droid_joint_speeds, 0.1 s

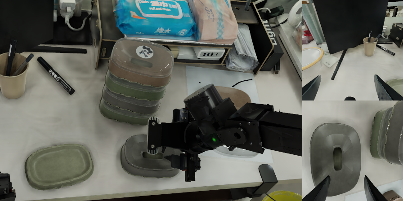R joints 36 93 56 -23 2 -51, 316 -80 65, 40 26 -88, 91 -11 39, 52. L joints 1 2 1 -5 -6 2, 244 328 142, 98 12 -13, 12 -99 -4, 88. Camera -105 192 772, 59 -27 -76, -17 -96 21

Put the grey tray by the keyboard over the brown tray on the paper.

[0.12, 0.10, 0.07, 0.00, 0.14, 0.08, 0.42, 0.00, 0.00, 0.00, 0.00, 0.00, 0.00, 0.00]
